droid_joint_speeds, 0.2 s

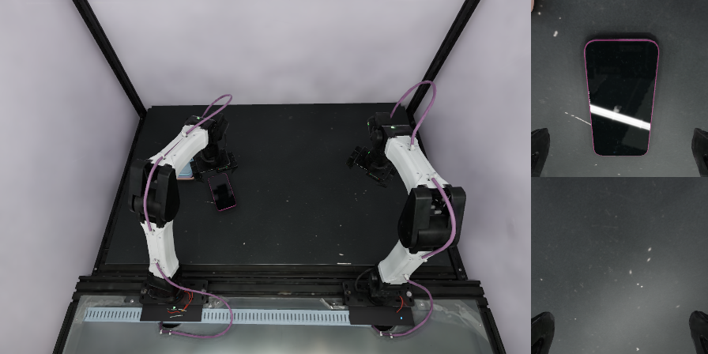R joints 2 98 80 -63 0 37, 346 -296 125, 16 1 -99, -57 -81 -10, 93. L joints -17 116 96 -71 0 -37, 366 198 89, -1 1 -100, 35 -93 -1, 93. Camera -156 -1 940, 52 3 -86, 1 -100 -3

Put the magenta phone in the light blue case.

[0.00, 0.00, 0.00, 0.00, 0.00, 0.00, 0.00, 0.01, 0.08, -0.27, 0.32, 0.02, 0.02, 0.00]
